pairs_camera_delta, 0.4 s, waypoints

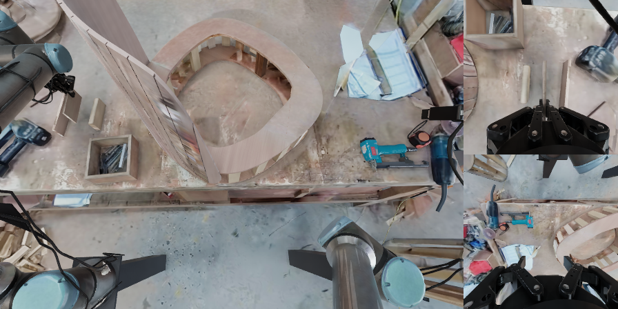R 489 -94 517, -2 -14 99, -100 2 -2, 88. L -643 -243 886, -1 38 93, -100 7 -4, 8. Camera 873, 2 -36 -93

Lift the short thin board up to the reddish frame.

L: position x=+69 y=+59 z=-113 rotation rx=-5.5 ry=-1.7 rz=-17.9 grip=-8
